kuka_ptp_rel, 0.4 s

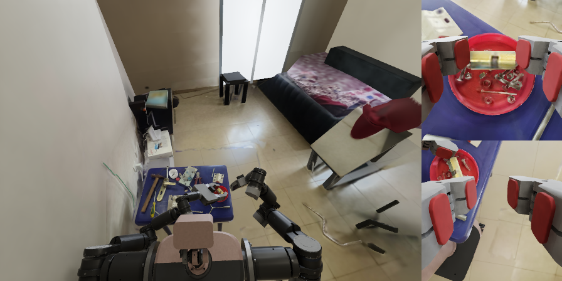R joints -42 104 -134 113 23 -135 -138, 455 -217 153, 32 13 -94, 35 -94 -1, 48. L joints -109 -116 156 -79 6 66 -22, 485 -120 41, 44 -57 -70, -78 -62 1, 56. Camera -84 -58 1225, 67 0 -74, -3 -100 -3

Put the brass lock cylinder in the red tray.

R: GRIP(46.3)
L: PTP_REL {A1 0.00, A2 0.00, A3 0.00, A4 0.04, A5 0.02, A6 -0.05, A7 0.00}
L: GRIP(77.8)
